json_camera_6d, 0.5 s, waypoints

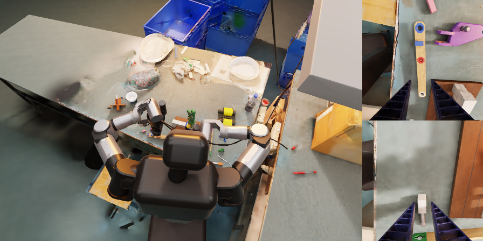R 109 186 1272, -14 45 88, 21 -85 47, 30. L -136 79 1263, -1 48 88, 17 -86 48, 38. Camera 1221, 1 -49 -87
{"right": {"position": [0.109, 0.186, 1.272], "rotation": [-0.967, -0.254, -0.020, 0.215, -0.854, 0.473], "gripper": 0.030}, "left": {"position": [-0.136, 0.079, 1.263], "rotation": [-0.985, -0.157, 0.073, 0.173, -0.863, 0.475], "gripper": 0.038}}

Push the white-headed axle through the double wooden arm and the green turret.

{"right": {"position": [0.108, 0.190, 1.277], "rotation": [-0.967, -0.252, -0.020, 0.213, -0.854, 0.474], "gripper": 0.027}, "left": {"position": [-0.137, 0.079, 1.263], "rotation": [-0.985, -0.158, 0.074, 0.174, -0.863, 0.474], "gripper": 0.038}}
